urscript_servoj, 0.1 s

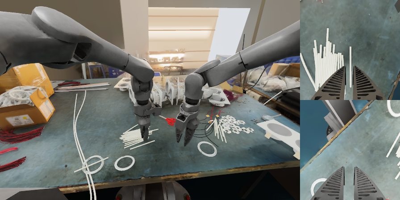R joints 34 -37 -141 -107 20 -1 53, 200 -148 80, -4 4 -100, 63 78 1, 29. L joints -23 10 128 -78 -95 59 -18, 252 52 54, 0 0 -100, -92 -39 -1, 21. Base. Camera -236 23 587, 86 -1 -50, -1 -100 0
servoj([0.5951, -0.6460, -2.4553, -1.8619, 0.3542, -0.0141, 0.9289]) # right
rq_move(193) # right
servoj([-0.3929, 0.1668, 2.2325, -1.3691, -1.6631, 1.0381, -0.3152]) # left
rq_move(210) # left
set_base([0.000, 0.000, 0.0000])

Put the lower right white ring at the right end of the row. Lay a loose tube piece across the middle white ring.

servoj([0.5979, -0.6783, -2.4832, -1.8325, 0.2973, 0.0591, 0.9333]) # right
rq_move(189) # right
servoj([-0.4056, 0.1544, 2.2510, -1.3670, -1.6781, 1.0223, -0.3189]) # left
rq_move(206) # left
set_base([0.000, 0.000, -0.0002])
